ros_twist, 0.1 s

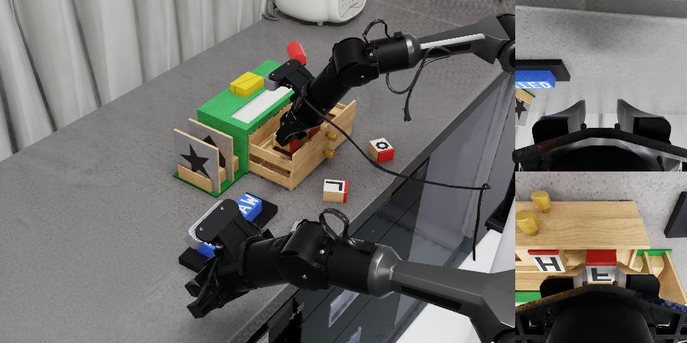R 390 -52 94, 52 3 -86, -5 100 0, 34. L 256 325 117, 74 6 -67, -8 100 0, 40. Camera -188 752 806, 49 -60 -63, -78 -63 0

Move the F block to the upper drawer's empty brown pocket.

right_twist: {linear: {x: -0.003, y: -0.005, z: 0.001}, angular: {x: 0.00, y: 0.00, z: 0.00}}
right_gripper: {position: 0.000}
left_twist: {linear: {x: 0.000, y: 0.000, z: 0.000}, angular: {x: 0.00, y: 0.00, z: 0.00}}
left_gripper: {position: 0.041}
